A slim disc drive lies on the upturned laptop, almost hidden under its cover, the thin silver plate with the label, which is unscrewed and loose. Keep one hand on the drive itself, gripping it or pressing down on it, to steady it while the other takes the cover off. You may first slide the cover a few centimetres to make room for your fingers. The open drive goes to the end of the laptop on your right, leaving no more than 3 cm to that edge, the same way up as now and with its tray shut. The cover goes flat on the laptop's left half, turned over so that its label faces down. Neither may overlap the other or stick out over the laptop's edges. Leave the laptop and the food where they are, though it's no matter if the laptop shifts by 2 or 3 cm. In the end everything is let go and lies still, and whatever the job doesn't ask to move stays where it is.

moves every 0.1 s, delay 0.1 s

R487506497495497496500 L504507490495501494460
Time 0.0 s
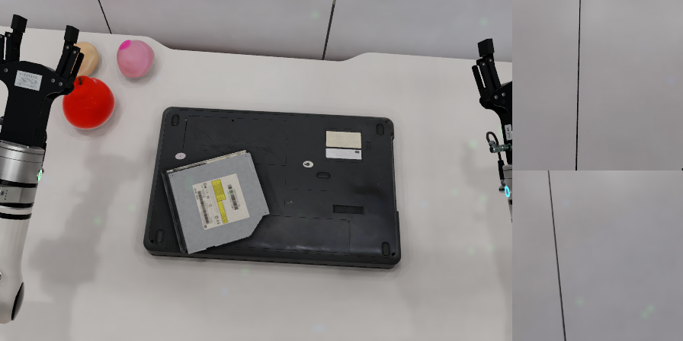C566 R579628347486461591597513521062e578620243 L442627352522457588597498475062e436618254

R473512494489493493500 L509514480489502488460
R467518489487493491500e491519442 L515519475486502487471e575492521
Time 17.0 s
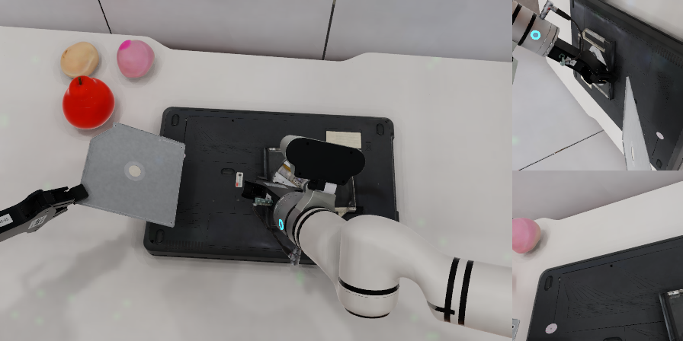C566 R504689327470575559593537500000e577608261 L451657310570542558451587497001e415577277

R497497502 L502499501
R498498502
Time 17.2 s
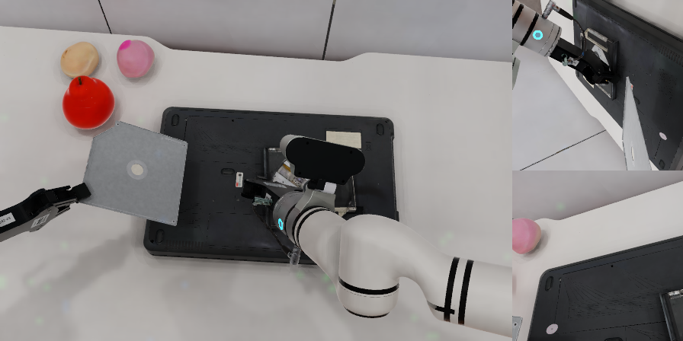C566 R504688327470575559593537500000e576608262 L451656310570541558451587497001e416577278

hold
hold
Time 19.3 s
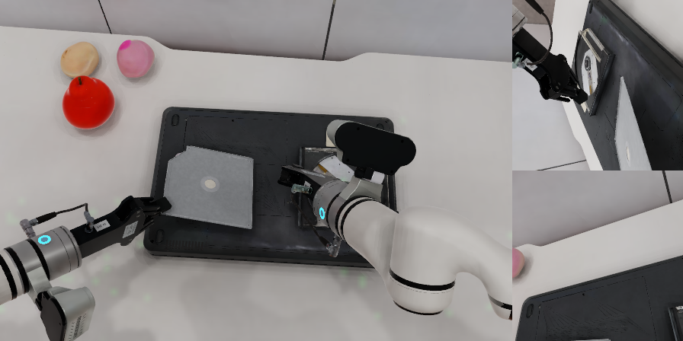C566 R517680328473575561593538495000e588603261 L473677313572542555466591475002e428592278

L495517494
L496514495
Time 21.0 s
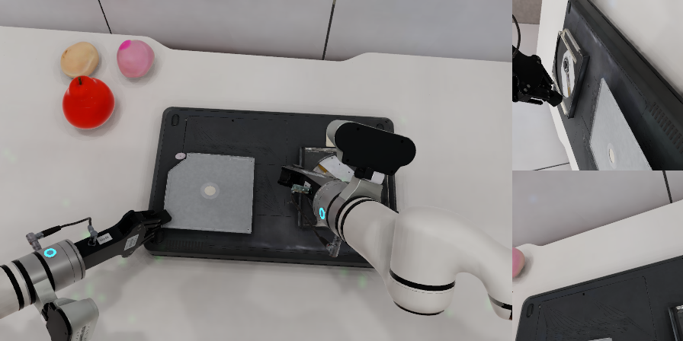C566 R517680328473575561593537495000e588603261 L472685311571543555465590474006e428599273

hold
hold
R504492499500500500520 L500500500500500500515
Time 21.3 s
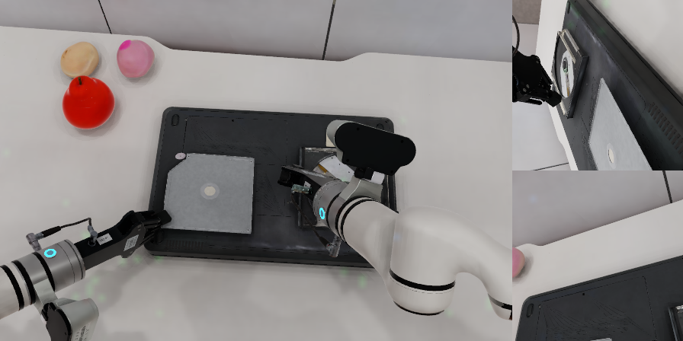C566 R517680328473575561593537495000e588603261 L472685311571544555465590474006e428599273

R509484498500500500520 L500500500500500500515
R515479498500501500516 L500497501500500499512
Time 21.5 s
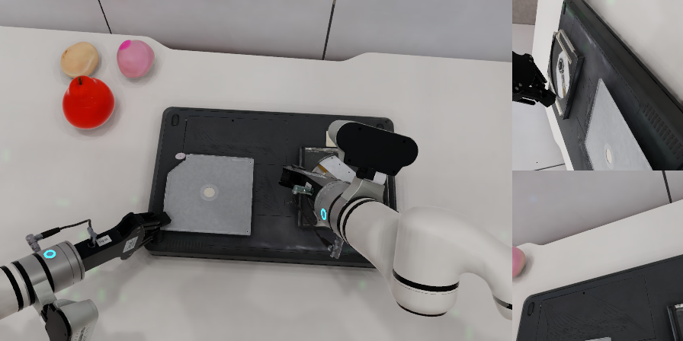C566 R518678327473575560593538495017e590601261 L471686311571545554464589473017e428599273

R518479497 L500495501
R520479496 L497496499
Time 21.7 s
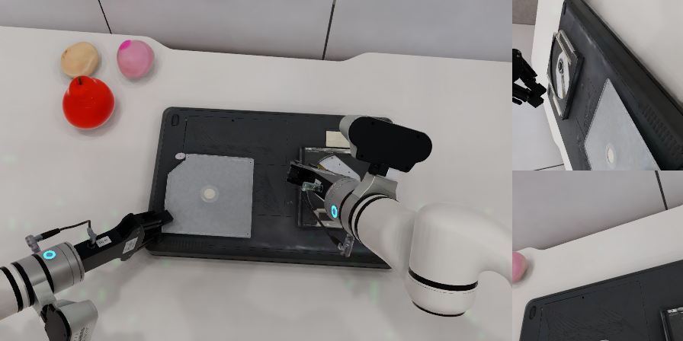C566 R521673326473575560592538495019e594598261 L471686310571545554465589472019e427599273

R522480495 L495497498
R523481495 L492497496
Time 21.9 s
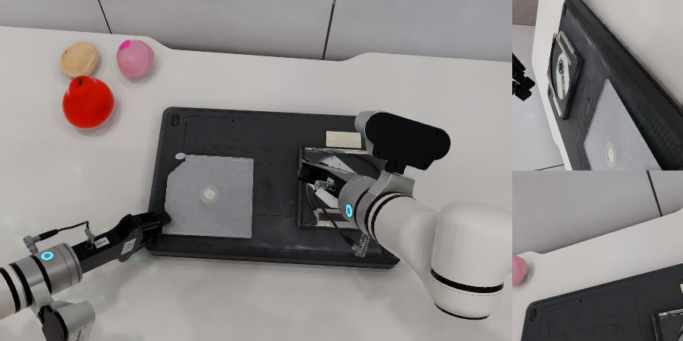C566 R525669325473575560592538494019e598595260 L470686309571545554465589472019e427599273

R524482495 L491497495
R524482495 L490497495
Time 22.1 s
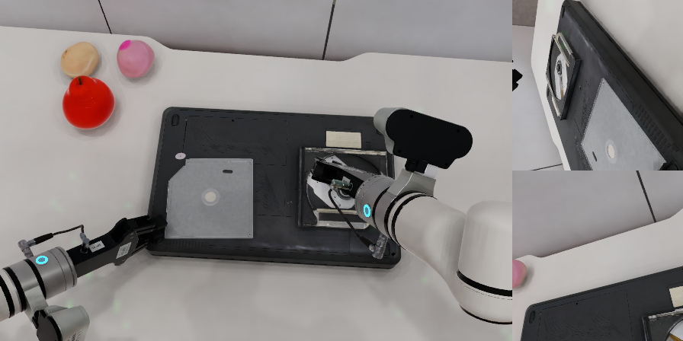C566 R529666324473575560592538494019e602592259 L468686308571545554465589472019e426599272

R524481495 L489497494
R523481494 L483489490
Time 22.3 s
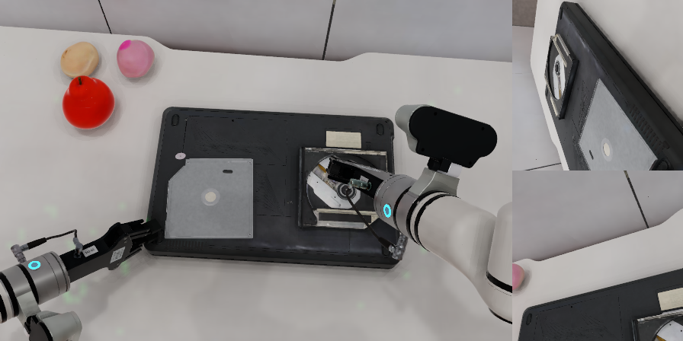C566 R534662322473575560592538494019e606588257 L466686306571545554465589472019e424599271

R523482495e521483485 L478483486
R521484495e518485485 L480476489
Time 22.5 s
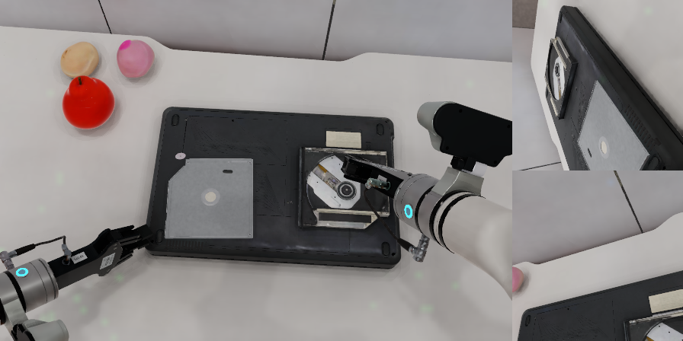C566 R538658321473575560593537495019e610584254 L462684303572545553465589472019e422598271

R518488495 L486474494
R514491496 L491475498
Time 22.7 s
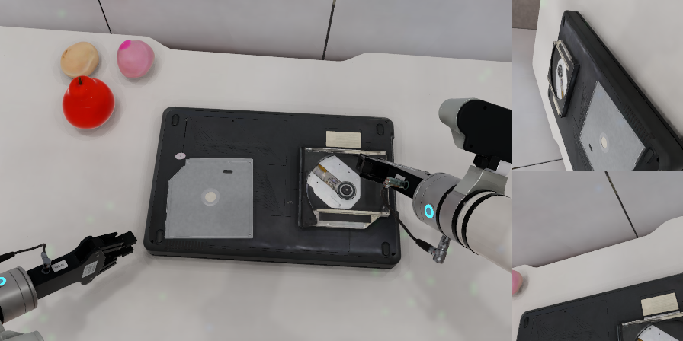C566 R541656320473575560593537494019e613582252 L459679300571545553465589472019e420595271

R508494499 L495484501
R505495499 L497486502
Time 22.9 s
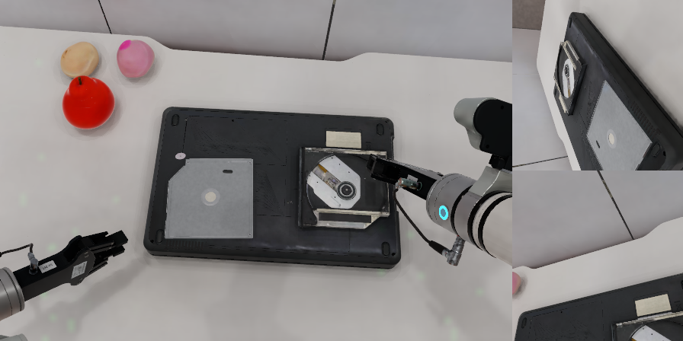C566 R543655319474575560593537494019e614580251 L458676300571545554465589472019e419593272

R504495499 L497485501
R505495499 L497485501
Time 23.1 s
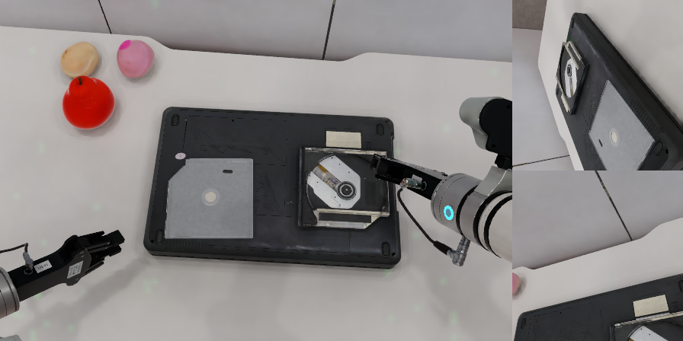C566 R544654319473575560593537494019e615579250 L457674299571545554465589472019e418592273

R505496500 L498487502
R504497500 L499488502e503497504
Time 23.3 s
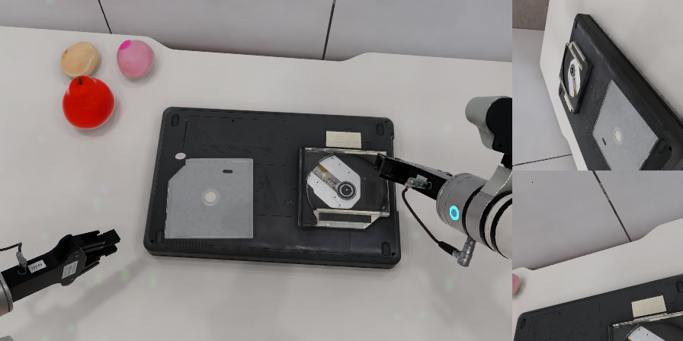C566 R545653319474575560593537494019e616578249 L456672299571545554465589472019e418590274

R503497500 L499489502e503498503
R502497499 L500490503
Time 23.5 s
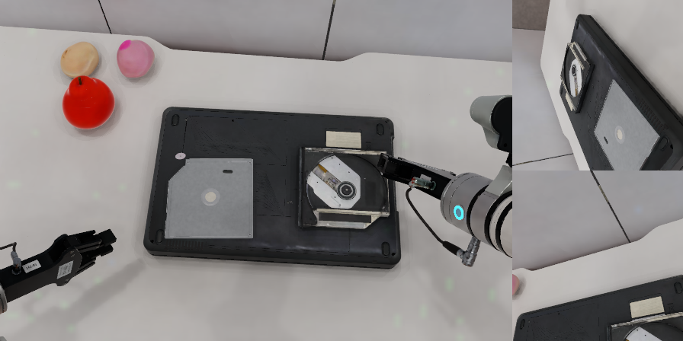C566 R546653318474575560593537494019e616577249 L456671298571545554465589472019e418590274

R502497500 L499491502
R503497500 L499491502
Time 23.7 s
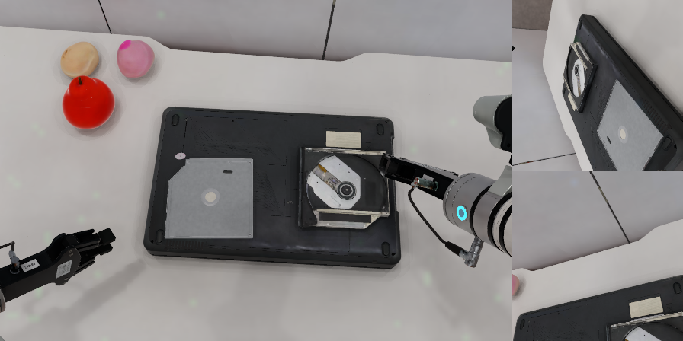C566 R546652318474575560593537494019e617576249 L456670298571545554465589472019e418589275

R502498500 L500493503
L501495503
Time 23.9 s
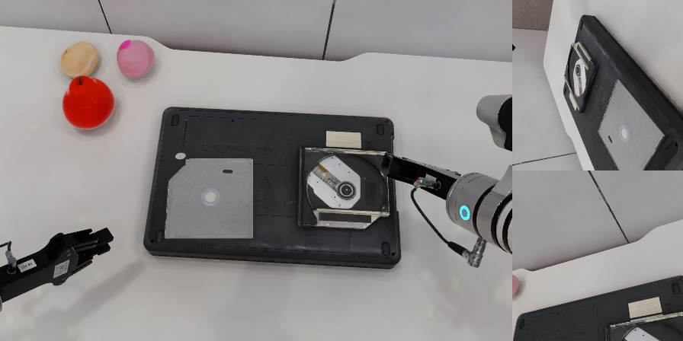C566 R547652318474575560593537494019e617576248 L455669298571545554465589472019e418588275

L501496503
L501496503
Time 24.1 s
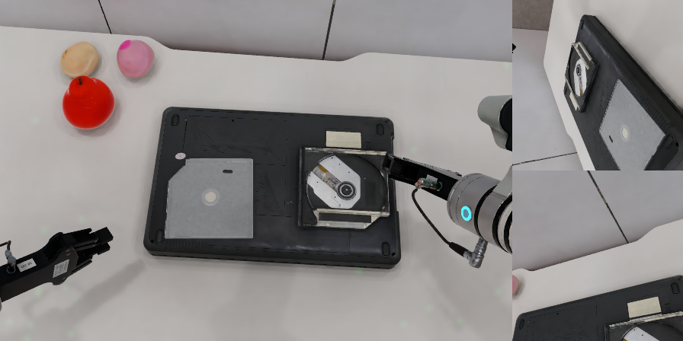C566 R547652318474575560593537494019e617576248 L456669298571545554465589472019e418588275

L500496503
L500496503
L500498502
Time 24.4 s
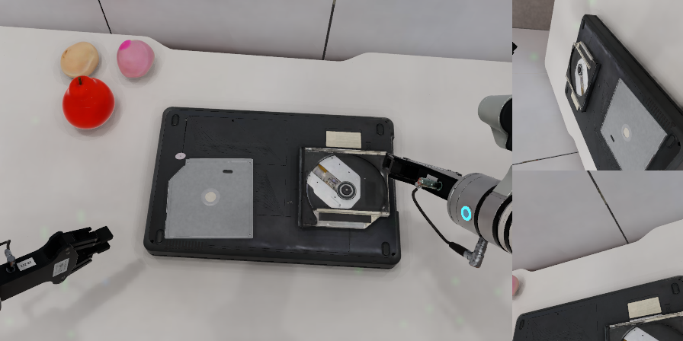C566 R547652318474575560593537494019e617576248 L455668299571545554465590472019e418588275

hold
hold
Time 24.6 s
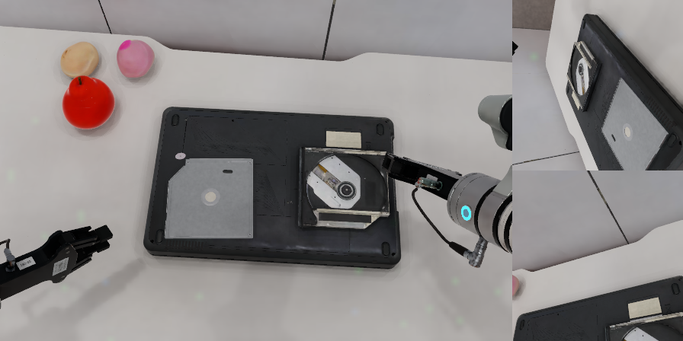C566 R547652318474575560593537494019e617576248 L455668299571544554465590473019e418588275

hold
hold
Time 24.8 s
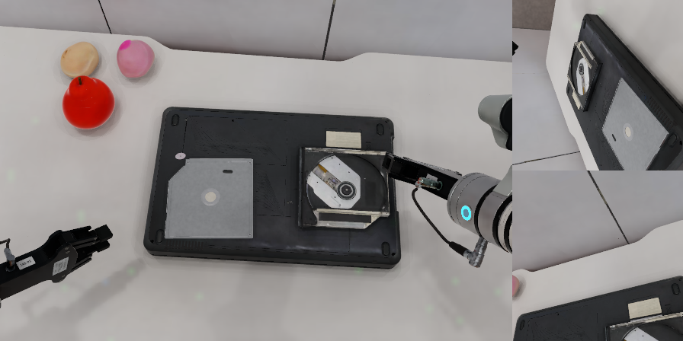C566 R547652318474575560593537494019e617576248 L456668299572544554465590473019e418588275

hold
hold
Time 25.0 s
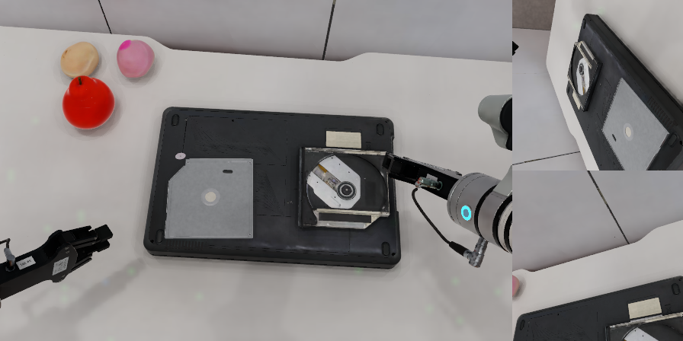C566 R547652318474575560593537494019e617576248 L456668299572544554465590473019e418588275

hold
hold
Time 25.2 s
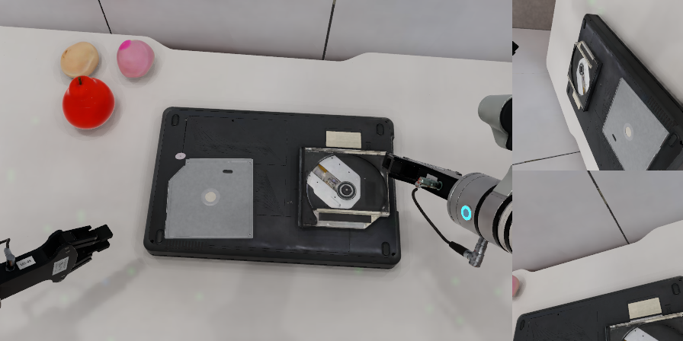C566 R547652318474575560593537494019e617576248 L456668299572544554465590473019e418588275

hold
hold
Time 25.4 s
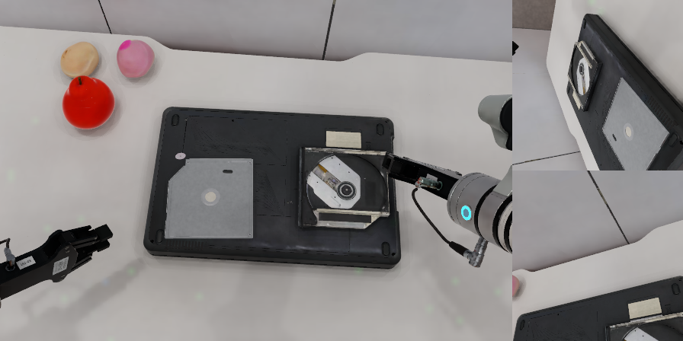C566 R547652318474575560593537494019e617576248 L456668299572544554465590473019e418588275

hold
hold
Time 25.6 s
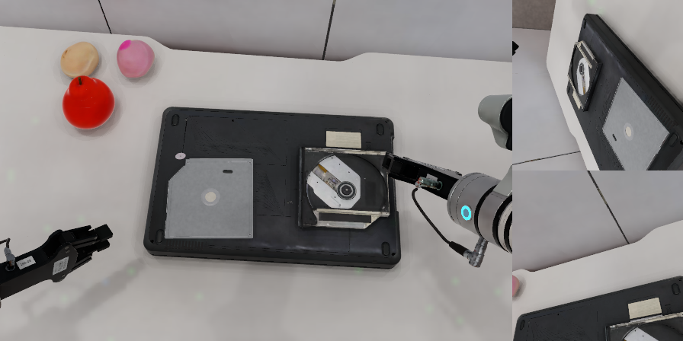C566 R547652318474575560593537494019e617576248 L456668299572544554465590473019e418588275

done
